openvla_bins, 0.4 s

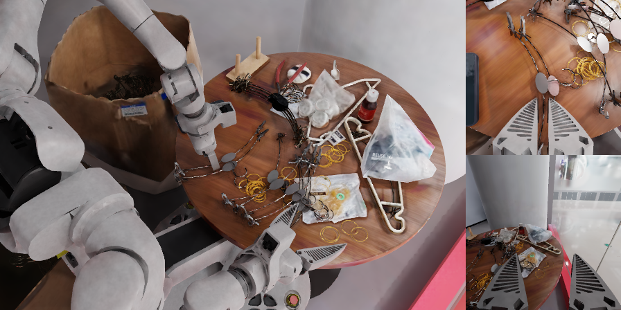R 180 154 994, 69 -30 66, 68 57 -46, 119. L -54 22 1326, 17 55 82, 36 74 -57, 21. Camera 1104, 0 -59 -80

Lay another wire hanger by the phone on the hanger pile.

128 128 128 128 128 128 252 129 128 129 127 127 129 47
